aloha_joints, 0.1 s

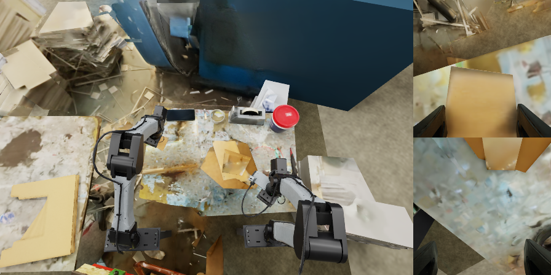R joints -7 84 25 -31 0 -57, 169 -290 112, 0 0 -100, 77 -64 0, 69. L joints -10 144 98 -40 -21 -80, 464 249 61, 12 34 -93, 94 -33 0, 58. Camera 39 -18 1065, 39 -1 -92, -3 -100 0
[-0.173, 2.506, 1.702, -0.701, -0.361, -1.394, 0.59, -0.119, 1.463, 0.432, -0.534, 0.002, -0.989, 0.70]

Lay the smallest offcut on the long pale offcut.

[-0.177, 2.509, 1.706, -0.698, -0.359, -1.386, 0.18, -0.119, 1.463, 0.432, -0.534, 0.002, -0.989, 0.70]
